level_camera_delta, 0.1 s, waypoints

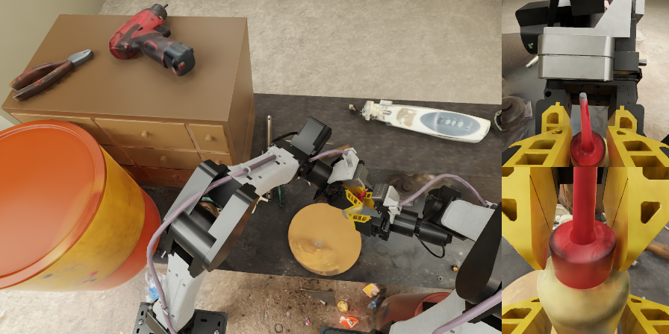R 213 678 215, -83 34 43, 48 6 88, 41. L 208 621 222, 84 31 -45, -44 -9 -89, 23. Camera 811, -6 89 44, 100 7 0

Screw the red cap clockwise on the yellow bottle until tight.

R497498496497500503490 L498499498498499502494
